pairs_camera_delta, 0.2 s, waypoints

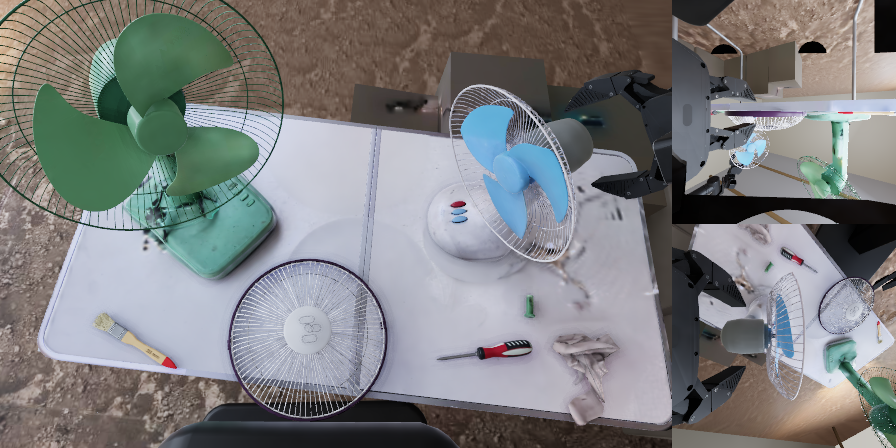R 348 -112 642, -38 5 92, -41 -90 -13, 108. L -129 370 771, 39 -85 37, 3 -38 -92, 45. Camera 864, 3 -38 -92

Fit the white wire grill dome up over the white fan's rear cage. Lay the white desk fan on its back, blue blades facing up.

R: position x=-14 y=+4 z=+31 rotation rx=-0.5 ry=+0.3 rz=-0.5 | L: position x=+11 y=-21 z=+9 rotation rx=+0.0 ry=+0.4 rz=-0.1 grip=-15
